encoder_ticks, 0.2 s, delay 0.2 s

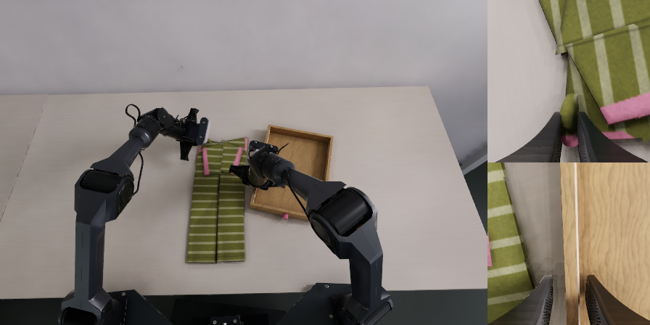R joints 28 120 -77 -5 42 55, 361 -78 25, 18 6 -98, -29 -95 -11, 27. L joints -14 143 -110 -34 47 114, 522 92 22, 25 -45 -86, -90 21 -38, 12. Camera -13 -45 887, 46 0 -89, -2 -100 -1
2362,3410,1173,1993,2530,2672,27,1892,3673,795,1665,2587,3349,12

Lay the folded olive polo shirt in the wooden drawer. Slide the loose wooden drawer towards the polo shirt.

2364,3397,1164,1993,2551,2669,28,1894,3667,807,1660,2566,3352,0
